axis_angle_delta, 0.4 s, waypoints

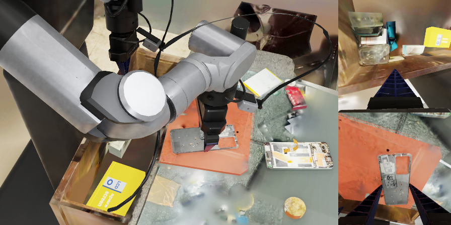R 322 -13 28, 0 0 -100, 39 -92 0, 73. L 40 176 -38, 13 -26 -96, -4 -96 26, 0. Camera 412 -604 869, -18 59 -78, 96 29 0

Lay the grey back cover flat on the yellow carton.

right position: -0.1 -0.1 1.8; gripper: 6.4
left position: 0.0 0.0 0.0
